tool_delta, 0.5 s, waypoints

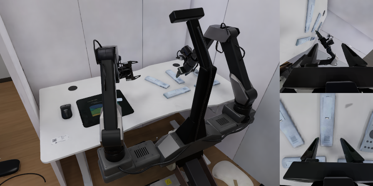R 282 647 1099, -21 87 45, 91 0 42, 67. L -16 523 960, 68 21 70, -20 -87 46, 72. Camera 694, 0 59 81, 100 0 0

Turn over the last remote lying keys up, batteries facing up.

R494653484490501517501 L500500500500500500501
